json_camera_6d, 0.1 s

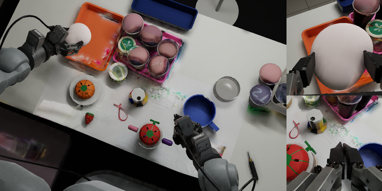R 106 67 1155, -26 -46 85, 90 -44 4, 6. L -228 -205 1225, 46 -39 80, 75 65 -11, 63. Camera 1317, 0 -20 -98
{"right": {"position": [0.106, 0.067, 1.155], "rotation": [-0.352, -0.772, -0.529, 0.900, -0.435, 0.036], "gripper": 0.006}, "left": {"position": [-0.228, -0.205, 1.225], "rotation": [0.470, -0.653, -0.594, 0.754, 0.646, -0.115], "gripper": 0.063}}

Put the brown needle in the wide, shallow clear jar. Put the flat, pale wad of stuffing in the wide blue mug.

{"right": {"position": [0.119, 0.060, 1.158], "rotation": [-0.341, -0.781, -0.522, 0.909, -0.415, 0.027], "gripper": 0.000}, "left": {"position": [-0.211, -0.194, 1.219], "rotation": [0.472, -0.634, -0.613, 0.733, 0.668, -0.127], "gripper": 0.023}}
